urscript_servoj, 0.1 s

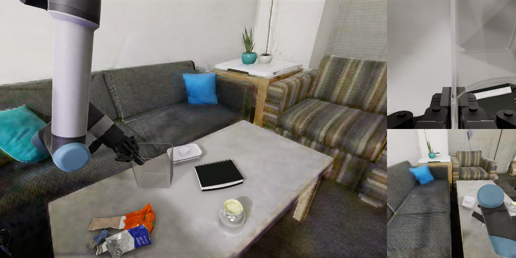R joints -184 14 95 -227 -116 -137, 482 -2 144, 40 -46 -79, 79 61 5, 4. Camera 203 -531 572, 65 60 -48, 67 -74 -2
servoj([-3.2032, 0.2375, 1.6564, -3.9671, -2.0229, -2.3876])
rq_move(243)

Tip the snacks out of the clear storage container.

servoj([-3.2010, 0.2404, 1.6535, -3.9675, -2.0231, -2.3850])
rq_move(255)
